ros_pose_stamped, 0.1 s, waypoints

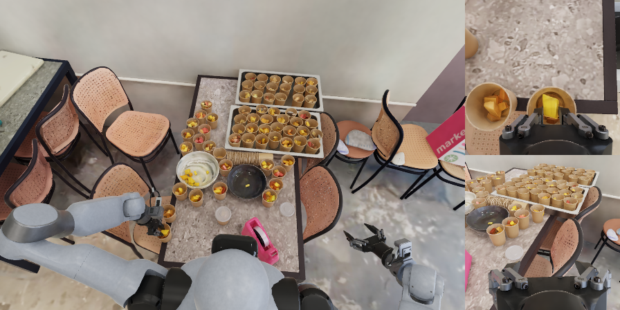R 300 -455 262, 75 29 -60, 37 -93 1, 90. L 295 315 58, 0 -21 -98, -100 -3 0, 24. Camera -101 6 1298, 56 2 -83, 7 -100 2
right_pose: {position: {x: 0.3001, y: -0.4549, z: 0.2616}, orientation: {x: -0.877, y: -0.173, z: -0.440, w: 0.079}}
right_gripper: {position: 0.0898}
left_pose: {position: {x: 0.2947, y: 0.3152, z: 0.0581}, orientation: {x: 0.713, y: -0.693, z: 0.075, w: 0.075}}
left_gripper: {position: 0.0239}

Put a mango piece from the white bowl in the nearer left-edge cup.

left_pose: {position: {x: 0.2942, y: 0.3150, z: 0.0584}, orientation: {x: 0.718, y: -0.688, z: 0.077, w: 0.074}}
left_gripper: {position: 0.0193}
